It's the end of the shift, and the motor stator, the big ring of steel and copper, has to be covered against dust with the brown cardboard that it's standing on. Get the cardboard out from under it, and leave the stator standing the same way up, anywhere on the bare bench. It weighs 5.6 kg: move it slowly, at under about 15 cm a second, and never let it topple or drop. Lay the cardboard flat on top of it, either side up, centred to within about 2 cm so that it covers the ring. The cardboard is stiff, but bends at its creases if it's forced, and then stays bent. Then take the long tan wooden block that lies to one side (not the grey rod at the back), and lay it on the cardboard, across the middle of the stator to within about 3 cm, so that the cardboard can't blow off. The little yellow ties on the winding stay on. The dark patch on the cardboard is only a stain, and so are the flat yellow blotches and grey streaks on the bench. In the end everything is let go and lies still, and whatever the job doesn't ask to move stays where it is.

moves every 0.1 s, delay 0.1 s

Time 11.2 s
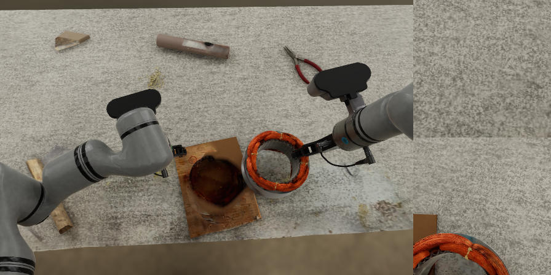C570 R557670303487598512596509526067e594603250 L474689307496598521598499522066e430621270

R526502504500503496500 L499503499
R524502504501503495500 L499503499
R524501504501503495500 L499503499
R522501504500502496500 L499503499
R522502504500502496500 L499503499
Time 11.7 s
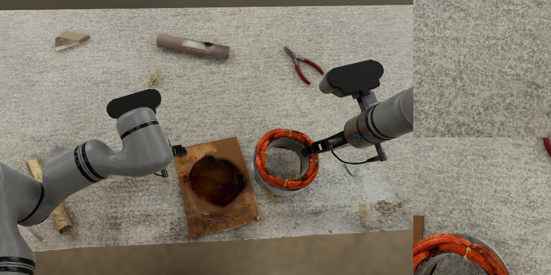C570 R562670304488599512596509525067e595603249 L474689307496598521598499522066e430621270

R522502504501502496500 L499503499
R522502503501502496500 L499503499
R520502503500503496500 L499503499
R518502502500502496500 L499503499
R515501502500502496500 L499503499
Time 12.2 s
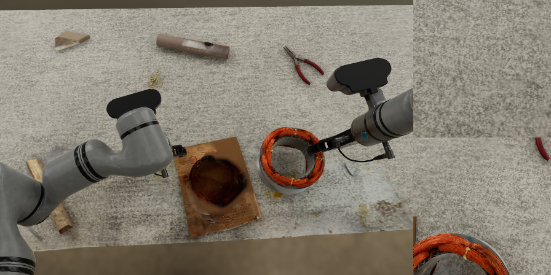C570 R565670305488599512596509525067e596602249 L474689307496598521598499522066e430621270

R514501501501502496500 L499503499
R514502501501502496500 L499503499
R514502502500501497500 L499503499
R514502501500501497500 L499503499
R513502501500502496500 L499503499
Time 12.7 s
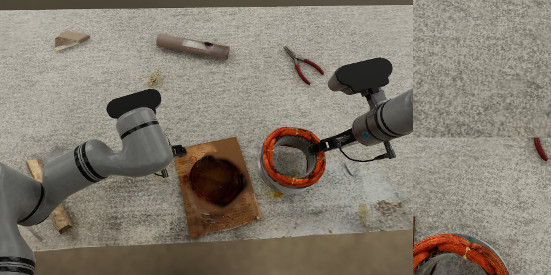C570 R566670305488599512596509525067e596602249 L474689307496598521598499522066e430621270

R512502501500502496500 L499503499
R512502501500502496500 L499503499
R512502501500502497500 L499503499
R512502501500501497500 L499503499
R512502501500501497500 L499503499
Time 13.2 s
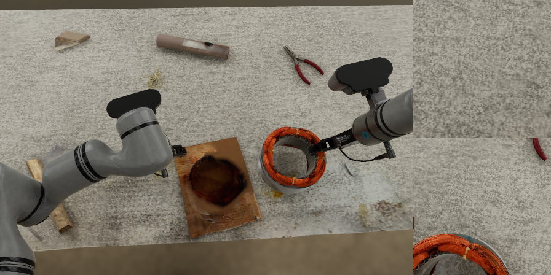C570 R566670305488599512597508524067e596602249 L474689307496598521598499522066e430621270

R512502501500502497500 L499503499
R512502501500502497500 L499503499
R509502500500502497500 L500497500
R507502500501502497500 L502490501
R500501499501501497500 L514490509504500501500
R494501497 L524494518507500501500
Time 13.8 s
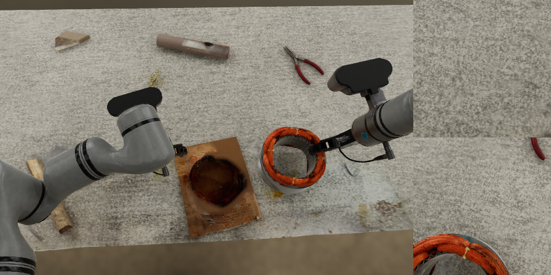C570 R566670305490599513597507523067e596602249 L475687308495598521597500523066e432619271

R492491497 L531498519507501501500
R491481497 L531499520508501502500
R495470499 L532499519508501502500
R498464499 L532499518507501501500
R499476500 L520499511504501501500
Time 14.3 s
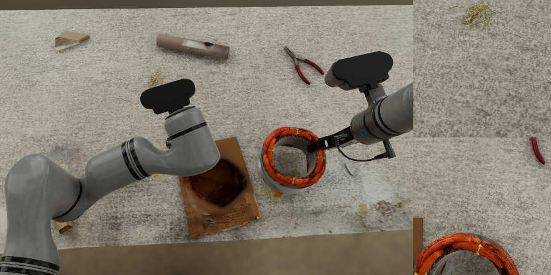C570 R563662303491599513597506522067e595599250 L489686319492594534597500523066e446617271

R496489493501501506500 L517502508504501501500
R495494485501503511500 L518505511505500501500
R497499483501505512500 L515509505
R496504482501504512500 L506510498
R496506481501504512500 L501507493
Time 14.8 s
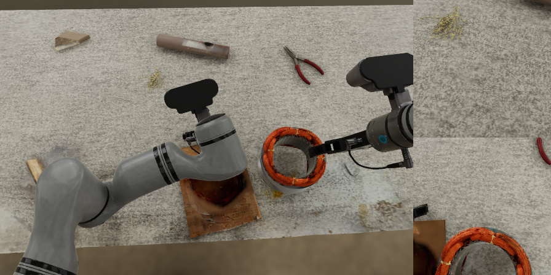C570 R560657298477596515596520519067e601598243 L497689323491591540598500522066e455617269

R496506482501505512500 L502503490
R496507482501505512500 L503502487
R496507482501504512500 L503502486
R496507481500504512500 L503502484
R495507481500504512500 L502502483
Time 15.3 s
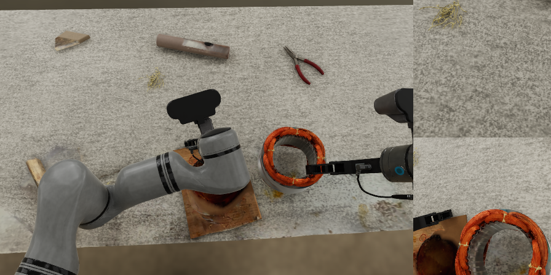C570 R557659289458589520591540512067e610606228 L499689318491591541597499522066e455618269

R494507481501504512500 L503502481
R494506482501505512500 L504502479
R494507481501505513500 L505502477
R493506481501504513500 L504502477
R493506481500504513500 L504502477
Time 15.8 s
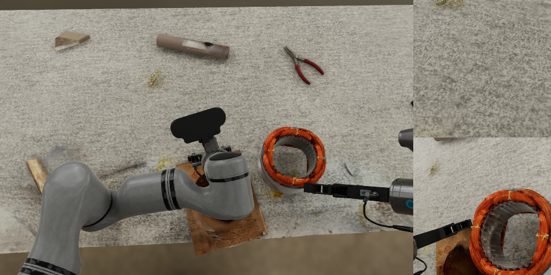C570 R554661280442577525581559507067e614617212 L501689309491591541597499523066e456620268

R493505482501504513500 L504502476
R493506482501505513500 L505502476
R493506482501505513500 L505502476
R493505482501505513500 L499489486
R493504483501505513500 L492477497
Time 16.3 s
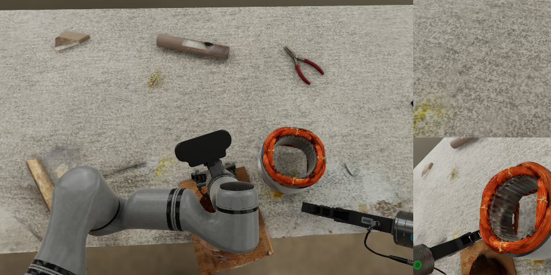C570 R551664270428562531566575502067e611629195 L503689298491591540597499522066e457622268

R493504483501504513500 L478478503500497500500
R493504482501504513500 L467488500500496500500
R494504482501505513500 L462494497500495501500e471494508
R494504482501505513500 L462494497500495501500e470491507
R494504483501505513500 L462493497500496500500
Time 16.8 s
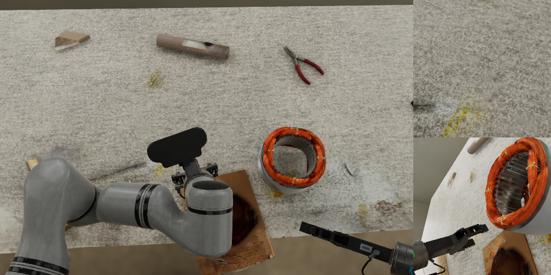C570 R548666261419544538548588500067e602639181 L490682296489591539596500527066e449619270

R494504483501505513500 L461494498500495500500
R493504482501505513500 L461495497500495501500
R493504483501505513500 L462495496501495501500e468485502
R494504483501505513500 L462494496500495500500e466480501
R494504483501505513500 L462492498500496500500
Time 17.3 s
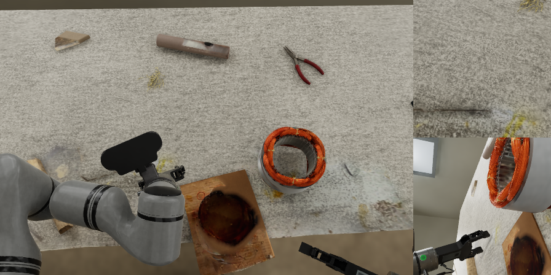C570 R545668252414525545527596499067e589646170 L472679294486591539594500534066e434615272

R493505483501505513500 L462494497501495500500
R493506483501505513500 L462495496500495501500e466484494
R493510485501504512500 L462495496500495501500e464478492
R493514488501503511500 L461493498501495500500
R493519493501502507500 L461494496500496500500
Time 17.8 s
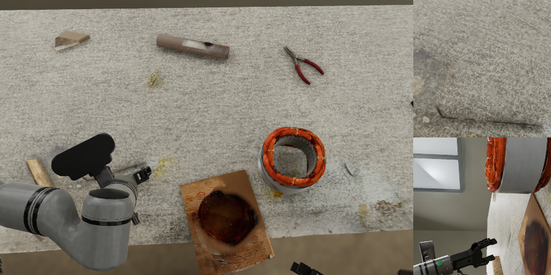C570 R542673244415505552506600500067e579651166 L454676292483591538591500541066e417608269

R493521497501502505500 L462494495500495501500
R494521500 L462494495500495501500e466483481
R494521502 L461494495500495501500e465481477
R492520505 L460494496501495501500
R489519506 L461495495501495500500
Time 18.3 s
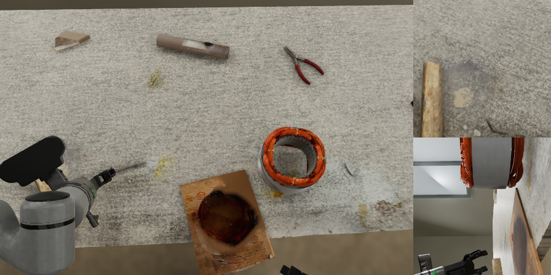C570 R540684243416500554500600500067e576655170 L436674290480591537588500548066e400602260

R486515509 L461498494500495500500
R483511511 L461500494500495501500
R482505512 L464503494500496501500
R483501511 L469504495
R487500508 L474504496
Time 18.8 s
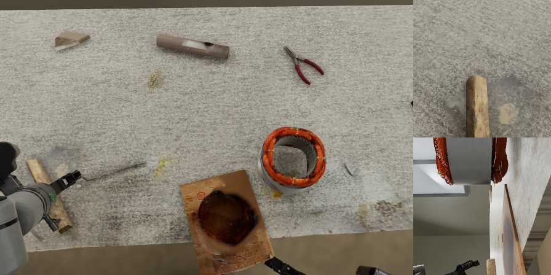C570 R531689248416500554500600500067e572658174 L417674287478591536585499553066e385599244

R488501507e498499497 L480504497
R489500507e500498497 L484504497
R493500506 L487504497
R495500505 L490504498
R494500504 L492503498
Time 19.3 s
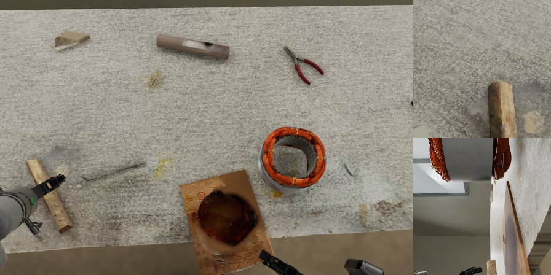C570 R527689251416500554500600500067e571659173 L410676286478591536584500554066e380599235

R495500503 L494501499
R495500503 L496500500
R494500504e503498498 L498500500e500503500
R493500504e504497497
R498500502
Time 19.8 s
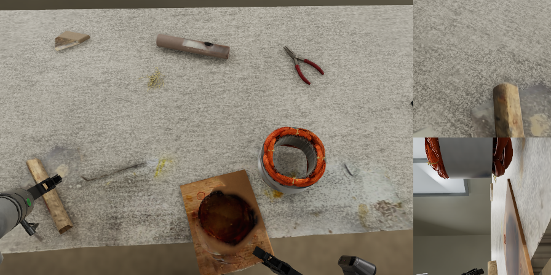C570 R524689253416499554499600500067e571659173 L408676286477591536584500554066e379599233

hold
hold
hold
R500500500500500499460 L499504500500499500500
R500500500500500499460 L499508500
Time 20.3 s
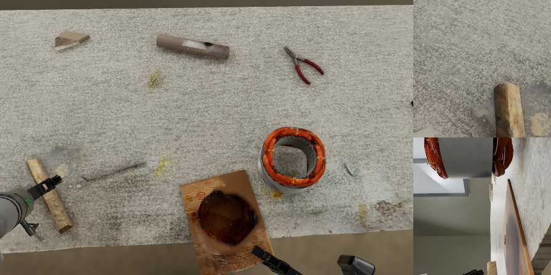C570 R524689253416500554500600500061e571659173 L408677286477591536584500554066e379600233

R500501500500500500460 L500514499
R500500500500500500465 L501515499
R500499500500500500477 L502514499
R500499500500500500493e506497499 L502511500
Re507497499 L502508500
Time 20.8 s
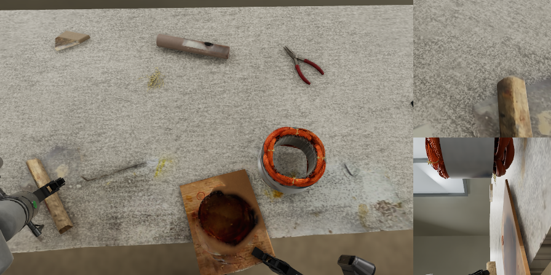C570 R523689253416500554500600500004e571658173 L408683286477591536584500555066e379604233

L501507500
L500508500
L500508499
L501508500
L501506500
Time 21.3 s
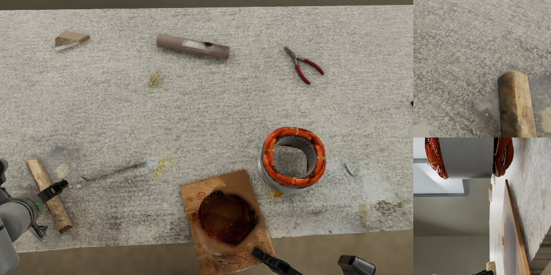C570 R524689253416500554500600500004e573658172 L408686286477591536584500554066e379607233

L501503500
hold
hold
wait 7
R500499501 L500500500500499500460
R499497502 L500500500500499500460
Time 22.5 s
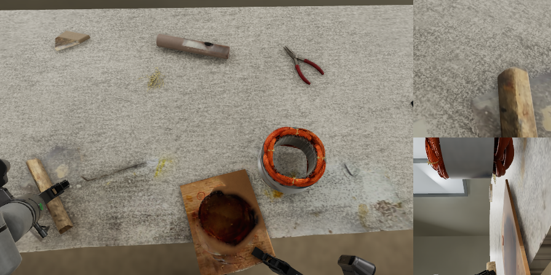C570 R524689253416500554500600500004e573657172 L408688286477591535584500555060e379608233

R499492503 L500499500500500501460
R499489504 L500500500500500500466
R499484506 L501500501500500500471
R498481508 L500500500500500500471
R498476510 L500500500500500500471
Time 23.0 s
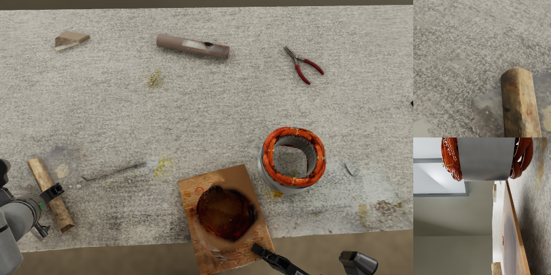C570 R523683255416500554500600500004e573656171 L408688286477591535583500555030e380608234

R499474511
R499473511
R498473512
R498472512 L500493500
R498472512e512494500 L500487500
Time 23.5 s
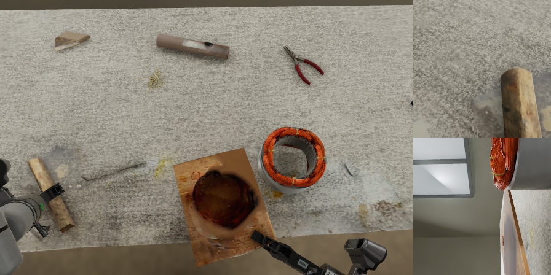C570 R521669261416500554500600500004e575654169 L408687285477591535583500555030e380608234

R499473512 L502471502501501501490
R500475511 L505459502500502501490
R506483510 L513461504501505501490
R510490508500501500497 L520468504501507501490
R509495507 L519478503500506500490
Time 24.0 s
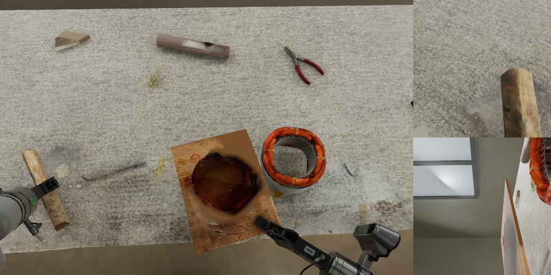C570 R522658267416500554500600500004e581652170 L413673286479591536586500551030e381598237

R512498507500502500497 L522483505501507500490
R516499507500503500497 L527487504500508501490
R518500507 L534489505500510500490e518502528
R517500507500502500497 L535490506501510500490
R517500507500503499497 L535490505501510500490
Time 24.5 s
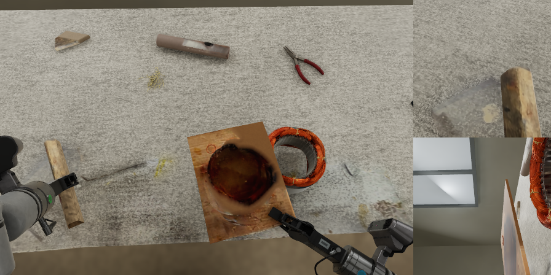C570 R529657270418500558500600500004e584652172 L426665288483591539592500539030e388595247

R517500506 L535490504500511500490
R518500507500502500497 L534490505500510500490
R517500507 L534491504500510500490
R517500507500502500497 L535490504500510500490
R517499507500503500497 L534490504500510500490
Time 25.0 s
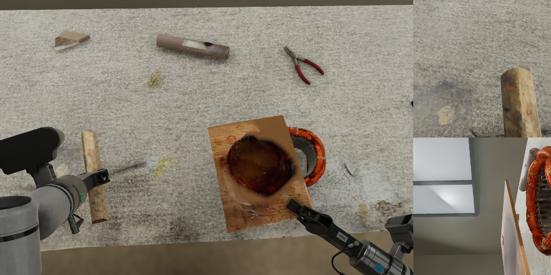C570 R538657274421500561500600500004e587651174 L443661290491591541597500522030e399593258

R517499507 L534490504500511500490
R518500507500502500497 L534491503500510500490
R518500507501502500497 L534491503500510500490
R517500507501502500497 L534491504500510500490
R517499507500502500497 L534491504501510500490
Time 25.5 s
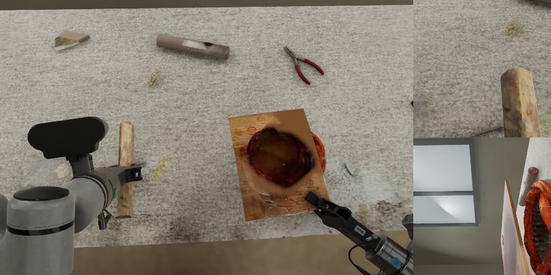C570 R547657278423500564500600500004e589650177 L460656292498591542600500504030e411591265

R517499507500503500497 L535491504501510500490
R516503507 L535490504500510500490
R515506506500502500497 L533491504500509499490
R509503504 L521494502501506499490
R504504501 L517495501501505500490
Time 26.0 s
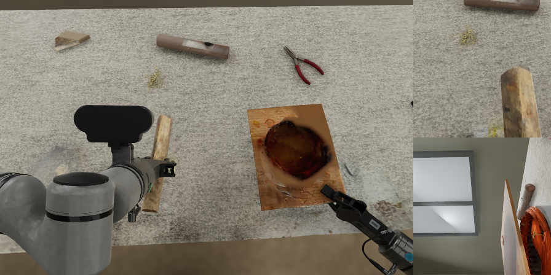C570 R555658281426500568500600500004e592650179 L476652293505591541599500488030e422590269

R502506501 L518495502500505500490
R502506501 L518495503500505500490
R501505500 L514496502500504500490
R500503500 L509497501
R499502500 L508497501501502500490
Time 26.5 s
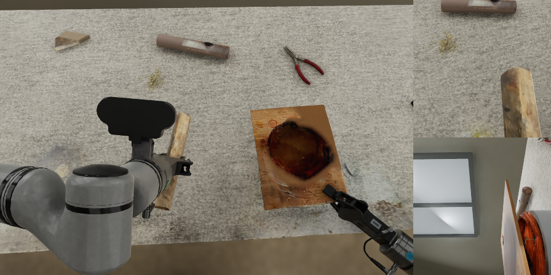C570 R557661281426500568500600500004e592650181 L484650294508591541598500480030e427589270

R499502500 L508497502
R499503500 L509497502500502500490
R499503500 L508498501500503500490
R499503500 L508498501
R499503500 L507498501501502500490
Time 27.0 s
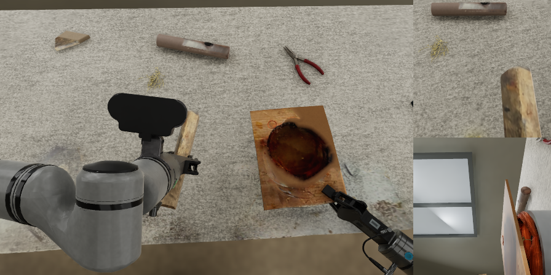C570 R557662281426500568500600500004e592651181 L487649295509591540597500477030e429588270

L505498501
L502499501
hold
hold
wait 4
R500500500500500500533 L507500501500502500490
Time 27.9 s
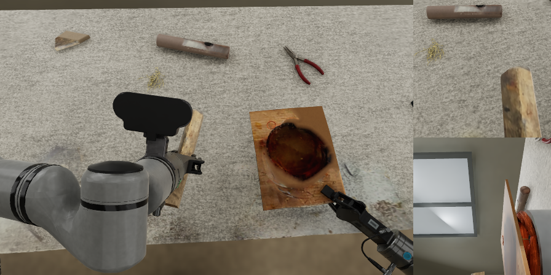C570 R557662281426500568500600500004e591651181 L489649295510591541597500476030e431588270

R500500500500500500533 L513500501500504500490
R500500500500500500525 L524500501500506499490
R500500500500500500507 L531501502500509499490
R502500499 L535501502500510500490
R503500498 L535501502500509500490
